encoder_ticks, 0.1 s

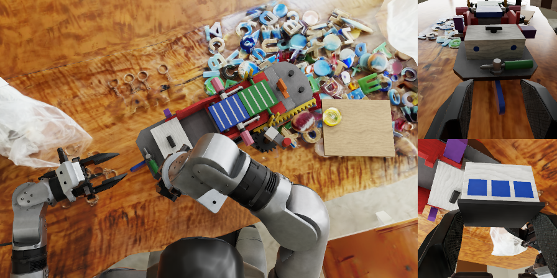R joints -150 -28 94 32 -12 -84 26, 209 71 180, 14 30 -94, -86 50 3, 57. L joints 15 66 35 -15 -59 16 -70, 226 187 106, 44 -87 -21, -89 -45 -2, 40. Camera 117 -2 846, 23 1 -97, 4 -100 0
345,1729,3120,2410,1912,1091,2342,57,2217,2803,2443,1880,1381,2225,1254,40

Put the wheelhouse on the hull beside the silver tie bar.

314,1739,3194,2452,1962,1107,2359,16,2217,2803,2443,1880,1381,2225,1254,40
